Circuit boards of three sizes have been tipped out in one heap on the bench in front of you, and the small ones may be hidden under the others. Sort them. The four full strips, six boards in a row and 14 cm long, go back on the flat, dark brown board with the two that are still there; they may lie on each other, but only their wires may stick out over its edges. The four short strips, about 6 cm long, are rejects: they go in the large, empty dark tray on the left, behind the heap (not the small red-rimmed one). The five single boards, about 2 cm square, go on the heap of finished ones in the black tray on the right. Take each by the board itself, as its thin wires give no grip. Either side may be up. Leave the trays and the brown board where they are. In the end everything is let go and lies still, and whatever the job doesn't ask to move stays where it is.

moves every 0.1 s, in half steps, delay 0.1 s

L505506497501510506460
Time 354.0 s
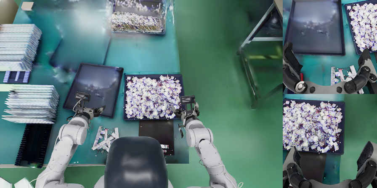C567 R554753340490557582599501511121e597765237 L434753341514559579599499484121e388762240

L507510495500520510460
L508518491499526514460e454466483
L508520489499530516460e444456482
L508526487498534520460
L508526489499532518472
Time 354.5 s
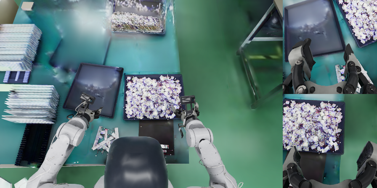C567 R554753340490557582599501511121e597765237 L437756338526562574590512458047e380756237

L508524489499530516487
L510524490501532516500e467462494
L510524490501532518500e466460498
L508528487498532520500
L512522490499532518500
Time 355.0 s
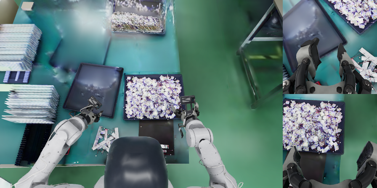C567 R554753340490557582599501511121e597765237 L440762335536566566573524436035e374749235

L510520490499532516500
L512520490501534516500
L512522492501532516500
L512520492501532516500
L510520492501532518500
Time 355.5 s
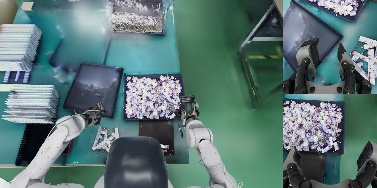C567 R554753340490557582599501511121e597765237 L444767332544572553545533417035e372745238

L510520492501532518500
L512520492501534516500
L512518492501532516500
L514518492499532516500
L514520492501532518500e498476534
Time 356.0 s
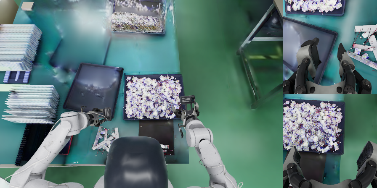C567 R554753340490557582599501511121e597765237 L447773329546580539511538408035e372742244

L514520492501532516500e496470534
L510522490501534518500
L510520492501534518500
L512520492501534518500e479400549
L501520494502532521500
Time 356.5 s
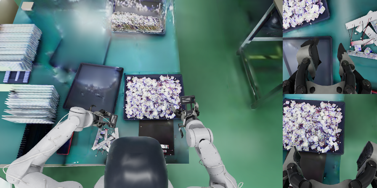C567 R554753340490557582599501511121e597765237 L452778326544586525476538410035e371733253

L503520494500532520500
L505520493500534520500
L505518495502534521500
L505520495502534521500
L507520495503534519500
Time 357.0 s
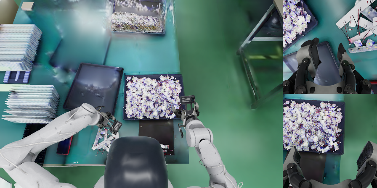C567 R554753340490557582599501511121e597765237 L454784323535593513445532423035e372711266

L507520493501534518500
L508520491501534518500e541446544
L507520493502534521500
L505522495502534521500
L509522494501534518500
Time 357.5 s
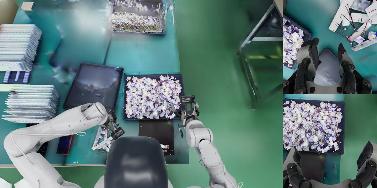C567 R554753340490557582599501511121e597765237 L457790321522597505419521445035e382699277

L507522493501532518500
L507520493501530516500e553460532
L505514497500520510500e547458523
L498510500500516510500
L498510500500516510500
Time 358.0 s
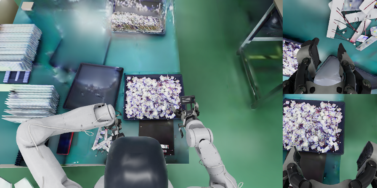C567 R554753340490557582599501511121e597765237 L459795319510599501406510467035e394691284

L502510498501516508500
L502510500502516509500e548462513
L502506500501510506500e549456511
L493504503502512511500
L495508503500518510500
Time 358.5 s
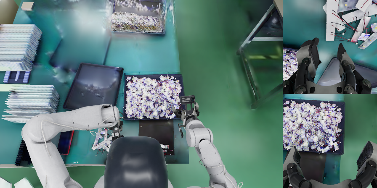C567 R554753340490557582599501511121e597765237 L460797318503600500402503480035e403685287

L500506500499512506500e535480507
Le520482502
L495498505
L497498504
hold
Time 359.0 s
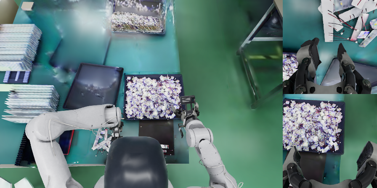C567 R554753340490557582599501511121e597765237 L459798318500600500401500486035e408683289

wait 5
L500518500
L502530502
L498532498
L498526498e527496507
L500522498e531490506
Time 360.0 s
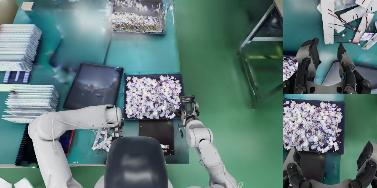C567 R554753340490557582599501511121e597765237 L460802318501600500401501486035e409685290

L496516501502500502500
L498512502
L498514498
L498516498e520498504
L498514498e522496504
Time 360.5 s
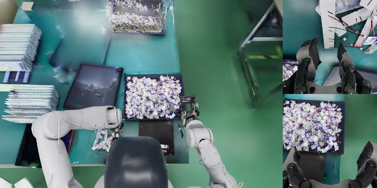C567 R554753340490557582599501511121e597765237 L460806319501600500401501485035e413684291

L496508499
L500506502
L500506500
L500506498
L499504496
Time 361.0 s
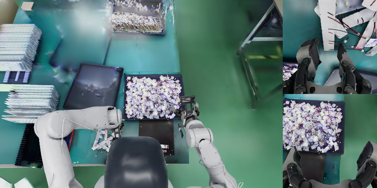C567 R554753340490557582599501511121e597765237 L460807319500600501401500485035e415684291

L499504496
L499504496
L499504496
L499504496
L499504496
L499504496
L499504496
L499504496
L499504496
L499504496
L499504496500500502494
L499504496500500502494
L499504496500500502488
L497504495498500500488
L495504495498500500488
L495504495498498502488
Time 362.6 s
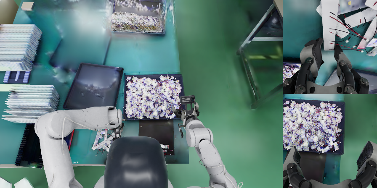C567 R554753340490557582599501511121e597765237 L460807319501600501401501486021e416684291

L495504495500500502489
L497504495500500502490
L497504495498500502494
L497504495498500500494
L497496495500500500494
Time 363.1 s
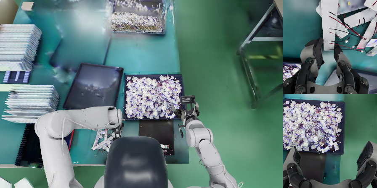C567 R554753340490557582599501511121e597765237 L460807319500600501401500485020e416684291

L497490495500500500504
L498472498
L502454502
L503442505e504452480
L506436503e506446477
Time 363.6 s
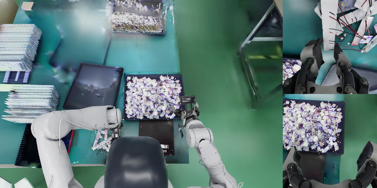C567 R554753340490557582599501511121e597765237 L459802318500600500401500485020e414680290

L503458507
L503484505
L502496500
hold
L502496500
L502496500
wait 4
L509494498500490500500
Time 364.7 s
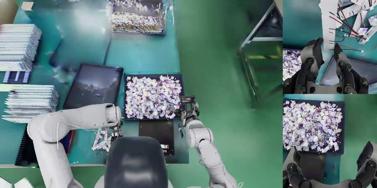C567 R554753340490557582599501511121e597765237 L459796318500600501401500485020e416674287

L518486493500478500500
L534486490500470500500
L545490486500466500500e536488503
L552496483500466498500e551484501
L545496488502466500500
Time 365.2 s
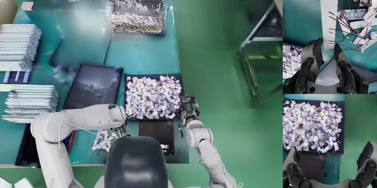C567 R554753340490557582599501511121e597765237 L467793315500600500408500461020e419673287

L543498488502466502500
L549498487500466500500
L549500487500466500500
L547502488502466500500e556492496
L547504486502466500500e556494496
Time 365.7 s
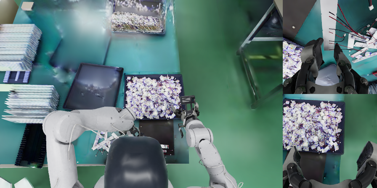C567 R554753340490557582599501511121e597765237 L479793311500600499426500433020e430672288

L543504488502464502500
L545506488502464502500
L547508486502466500500
L547510486500466500500
L546514484500466500500
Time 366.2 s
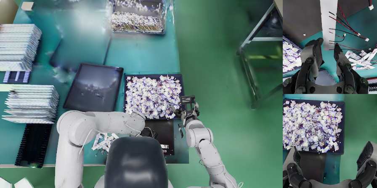C567 R554753340490557582599501511121e597765237 L492795306500600500456500410020e443673287

L546518484500466500500e518532513
L544520482498466500500e511540516
L544526480498464500500
L542530481500464500500
L531534485498472500500e509548516
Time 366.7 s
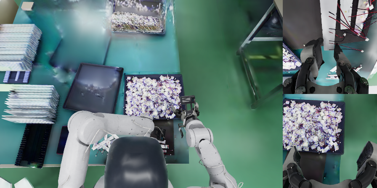C567 R554753340490557582599501511121e597765237 L501799303500600501485501401020e448679289

L520534490498478500500e498552520
L511526494498486500500
L505518493
L502510498500500500514
L500506500500500500509e493512505
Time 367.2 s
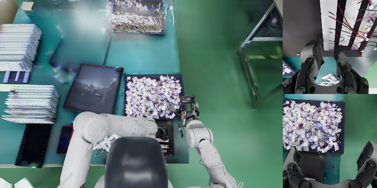C567 R554753340490557582599501511121e597765237 L505805301500600500498500400021e450687291

L500502502500500500505e493510505
hold
hold
hold
L500480500
L500458500
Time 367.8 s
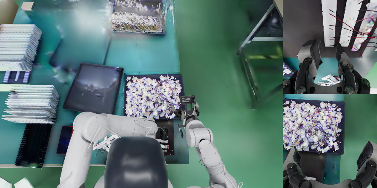C567 R554753340490557582599501511121e597765237 L505805301500600500498500400029e448687292

L479428502
L457410502e428446495
L469440504e445470498
L494480501
hold
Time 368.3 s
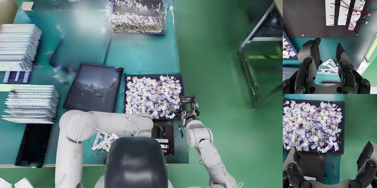C567 R554753340490557582599501511121e597765237 L500791302500600500499500400029e438679291

hold
hold
L477500504
L451500509
L432502514500496500500
L428504515
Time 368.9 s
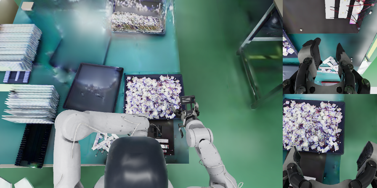C567 R554753340490557582599501511121e597765237 L494791303500600500498500400029e434678290

L430504514e437502499
L431504512e435506498
L429506509
L431506508498496502500
L431504512
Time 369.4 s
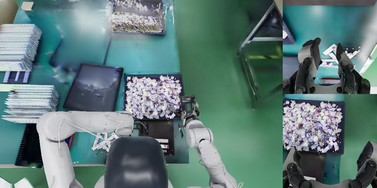C567 R554753340490557582599501511121e597765237 L476792306500600500500500400029e418677289

L430506514
L430506514e436512484
L433506512500496500500e434516484
L431510510
L431512508
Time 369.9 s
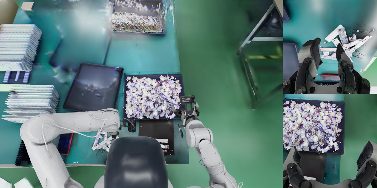C567 R554753340490557582599501511121e597765237 L459793310499600500501500400029e405678285

L439510509
L450510509
L456510508500496500500
L464508506e470512486
L472504507e474512489
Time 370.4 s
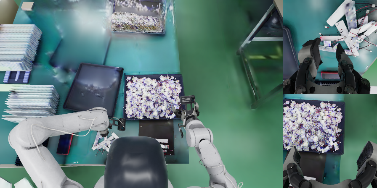C567 R554753340490557582599501511121e597765237 L444795312499600500503500400029e395680281

L479506504
L483508503
L486510499
L488510500
L489510502
